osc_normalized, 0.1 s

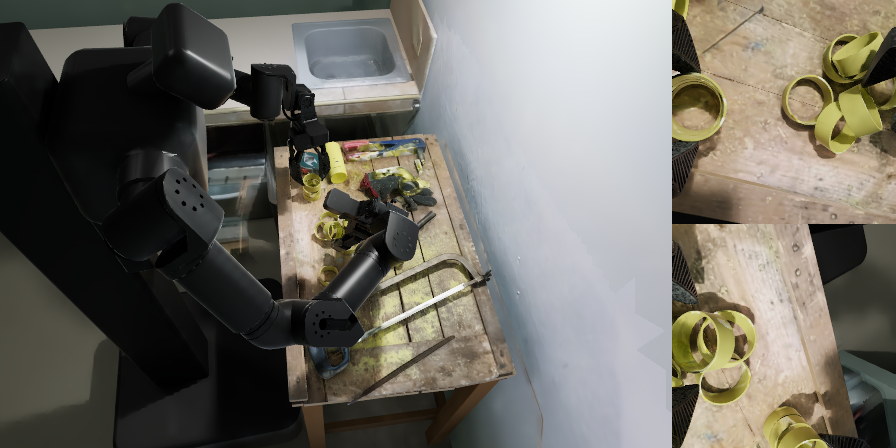R 321 34 51, -36 48 -80, 48 83 28, 63. L 282 202 61, 3 -32 -95, -98 -20 4, 50. Camera 185 -662 1086, 11 57 -82, 98 -19 0

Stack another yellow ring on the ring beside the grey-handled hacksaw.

[-0.003, 0.010, -0.018, 0.000, 0.000, 0.000, -0.30, 0.001, -0.003, -0.010, 0.000, 0.000, 0.000, 0.08]
